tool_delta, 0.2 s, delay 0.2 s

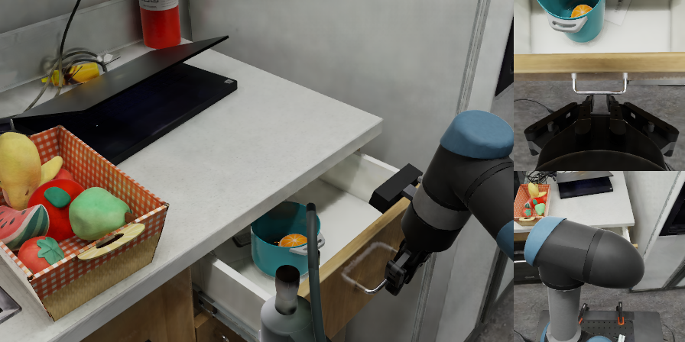R 218 651 640, -16 98 14, 68 0 73, 26. Camera 746, 0 58 82, 100 0 0

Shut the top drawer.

R589499519500511500501
